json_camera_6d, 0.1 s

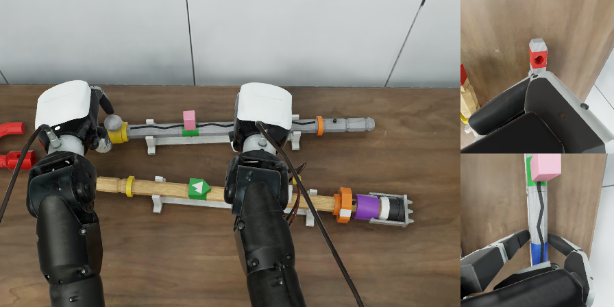R 10 -40 938, -15 31 94, 0 -95 32, 22, tips -1 136 179, -6 175 176, -16 123 109, -30 128 112, -51 130 118. L -201 -44 905, 37 29 88, -3 -95 33, 48, tips 50 127 169, 46 194 165, 39 129 100, 54 130 101, 76 130 103. Camera 844, 0 -46 -89
{"right": {"position": [0.010, -0.040, 0.938], "rotation": [-0.989, -0.045, -0.144, -0.002, -0.949, 0.315], "gripper": 0.022, "thumb": [-0.001, 0.136, 0.179], "index": [-0.006, 0.175, 0.176], "middle": [-0.016, 0.123, 0.109], "ring": [-0.030, 0.128, 0.112], "little": [-0.051, 0.130, 0.118]}, "left": {"position": [-0.201, -0.044, 0.905], "rotation": [-0.930, 0.150, 0.336, -0.035, -0.945, 0.325], "gripper": 0.048, "thumb": [0.050, 0.127, 0.169], "index": [0.046, 0.194, 0.165], "middle": [0.039, 0.129, 0.100], "ring": [0.054, 0.130, 0.101], "little": [0.076, 0.130, 0.103]}}

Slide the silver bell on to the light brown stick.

{"right": {"position": [0.010, -0.040, 0.938], "rotation": [-0.989, -0.045, -0.142, -0.003, -0.949, 0.316], "gripper": 0.000, "thumb": [-0.001, 0.136, 0.179], "index": [-0.006, 0.175, 0.176], "middle": [-0.016, 0.124, 0.109], "ring": [-0.030, 0.128, 0.112], "little": [-0.051, 0.130, 0.118]}, "left": {"position": [-0.198, -0.042, 0.913], "rotation": [-0.928, 0.152, 0.339, -0.035, -0.945, 0.326], "gripper": 0.055, "thumb": [0.050, 0.128, 0.169], "index": [0.046, 0.194, 0.165], "middle": [0.039, 0.129, 0.100], "ring": [0.054, 0.130, 0.101], "little": [0.076, 0.130, 0.103]}}
